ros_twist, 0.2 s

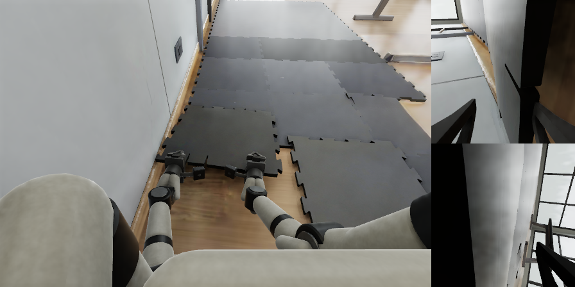R 611 -93 86, 94 -14 -31, 31 -4 95, 74. L 605 198 114, 94 -10 -34, -33 5 -94, 53. Base. Camera 64 60 750, 70 0 -71, 0 -100 0

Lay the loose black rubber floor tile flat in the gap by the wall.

right_twist: {linear: {x: -0.003, y: 0.000, z: -0.005}, angular: {x: 0.01, y: 0.02, z: -0.01}}
right_gripper: {position: 0.074}
left_twist: {linear: {x: 0.000, y: 0.003, z: 0.000}, angular: {x: 0.00, y: 0.00, z: 0.00}}
left_gripper: {position: 0.052}
cmd_vel: {linear: {x: 0.000, y: 0.000}, angular: {z: 0.00}}
